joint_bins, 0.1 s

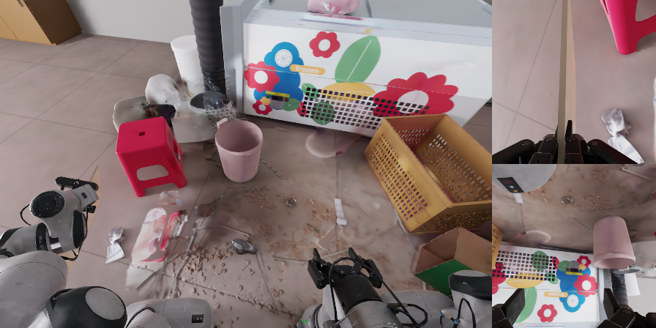R joints 94 -92 21 -156 -41 67 -105, 136 -191 539, 85 -1 -53, 0 100 -1, 89. L joints 2 -22 51 -143 40 162 24, 377 703 345, 41 44 -80, 5 -89 -46, 6. Camera -46 35 1117, 64 0 -77, -1 -100 0

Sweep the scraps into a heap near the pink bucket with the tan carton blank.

128 128 128 128 128 128 128 255 130 126 128 126 129 129 129 0
